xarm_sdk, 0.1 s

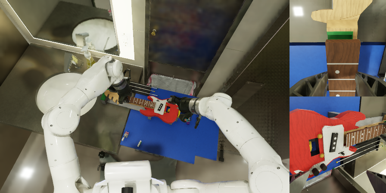R 424 -211 202, 40 46 -79, 23 79 57, 67. L 509 22 109, -7 -25 -97, 96 -26 0, 35. Camera 40 -39 1083, 44 -2 -90, -2 -100 1
right.set_servo_cartesian([424.0, -210.8, 201.7, 144.1, 12.2, 155.4])
right.set_gripper_position(662)
left.set_servo_cartesian([508.8, 22.4, 109.3, 180.0, 15.0, 74.6])
left.set_gripper_position(346)

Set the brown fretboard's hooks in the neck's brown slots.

right.set_gripper_position(666)
left.set_servo_cartesian([508.9, 21.9, 107.0, 179.9, 15.1, 74.6])
left.set_gripper_position(0)
